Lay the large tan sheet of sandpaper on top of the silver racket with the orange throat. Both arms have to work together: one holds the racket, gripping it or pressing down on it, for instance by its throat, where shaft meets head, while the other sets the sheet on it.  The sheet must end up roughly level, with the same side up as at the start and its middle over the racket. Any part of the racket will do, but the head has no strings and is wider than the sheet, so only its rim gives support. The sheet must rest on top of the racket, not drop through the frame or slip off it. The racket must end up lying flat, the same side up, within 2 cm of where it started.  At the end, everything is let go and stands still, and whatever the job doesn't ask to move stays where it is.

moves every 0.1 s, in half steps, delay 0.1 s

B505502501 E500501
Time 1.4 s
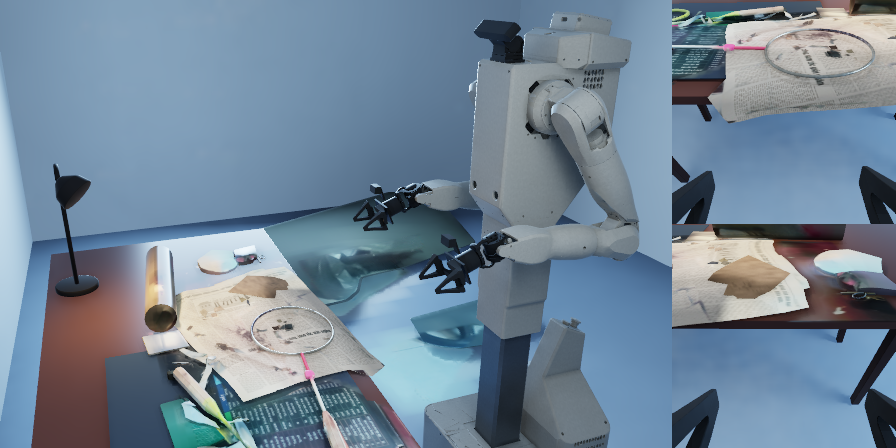C520 R518689773412537468467502594089e670679820 L561690657413538468466501594089e708679717 E500547

L498494499 B509504501
L498494499 B513506500
L498494499 B517508500
B518508500
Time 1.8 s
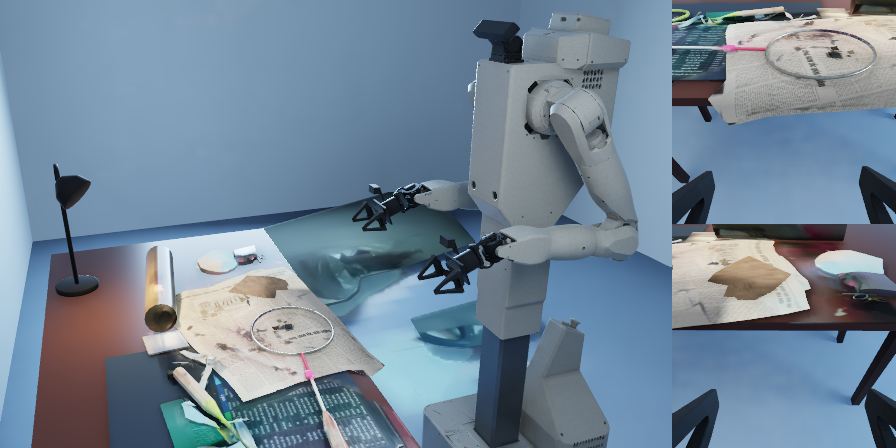C520 R517689772412537468467502594089e669679819 L559690656413538468466501594089e707679716 E500547

B518509500
B518509500
B518509500
B518509500
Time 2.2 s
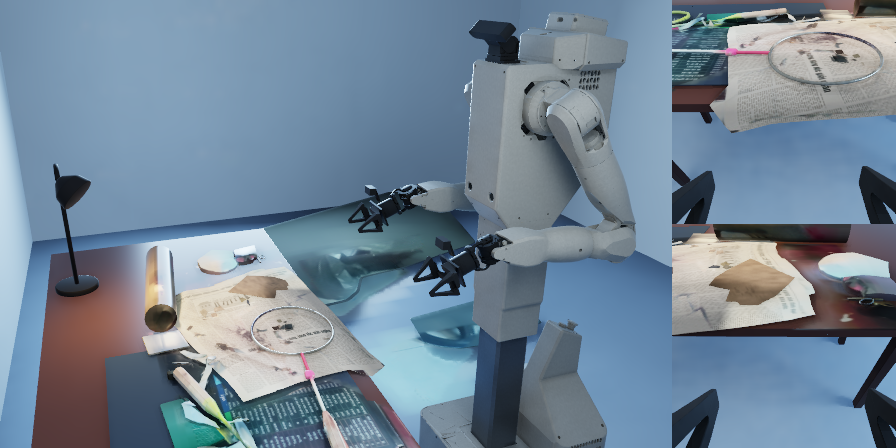C520 R514689768412537468467502594089e665679815 L556690653413538468466501594089e703679712 E500547

B518509500
B518509500
B518508500
B519508500
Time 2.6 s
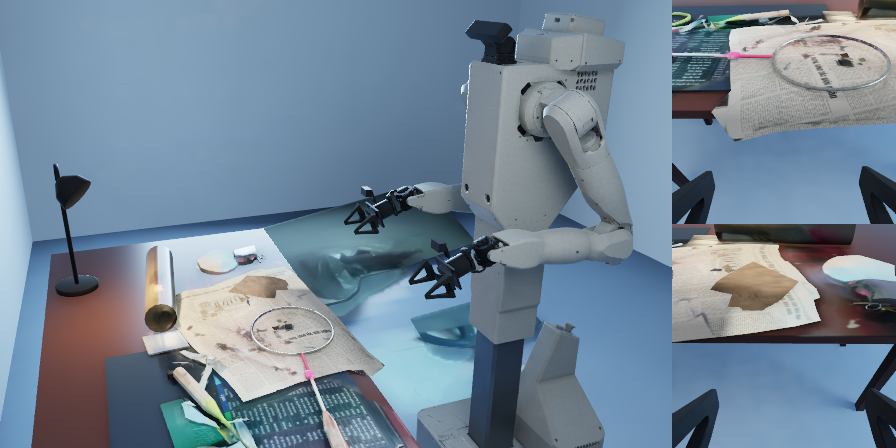C520 R510689765412537468467502594089e662679812 L552690649413538468466501594089e700679709 E500547

B519508500
B519509500
B518509500
B518509500
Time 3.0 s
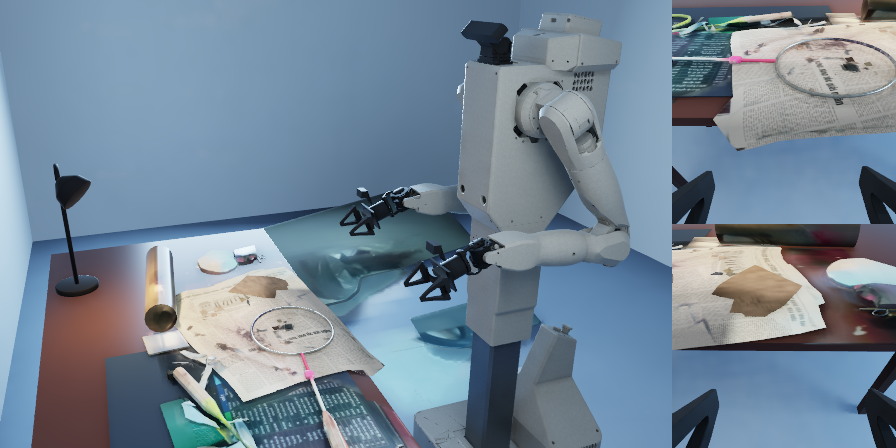C520 R506689761412537468467502594089e658679808 L549690646413538468466501594089e696679705 E500547

B518509500
B518509500
B518509500
B518509500
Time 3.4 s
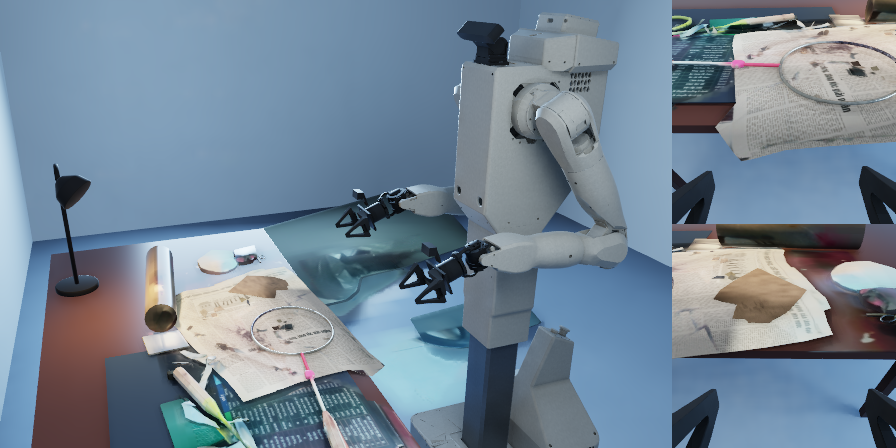C520 R503689758412537468467502594089e655679805 L545690642413538468466501594089e693679701 E500547

B518508500
B518508500
B518508500
B518509500
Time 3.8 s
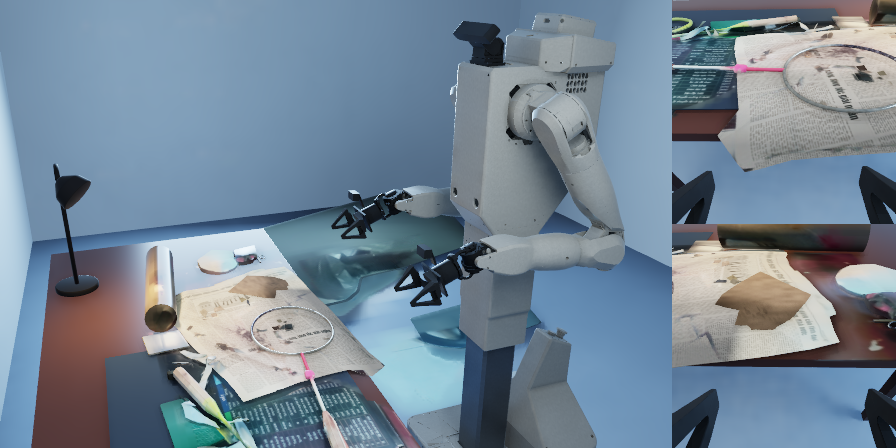C520 R499689754412537468467502594089e651679801 L542690638413538468466501594089e689679698 E500547

B518509500
B519509500
B519509500
B519509500
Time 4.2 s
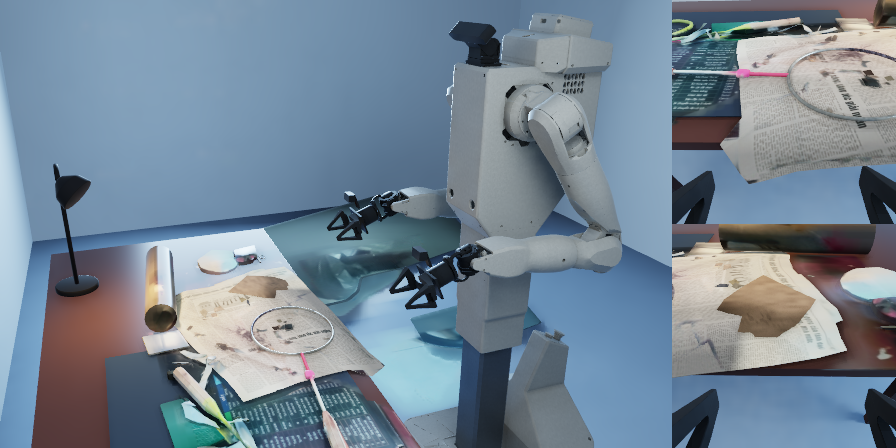C520 R496689750412537468467502594089e648679797 L538690635413538468466501594089e686679694 E500547

B518509500
B518509500
B518508500
B518508500
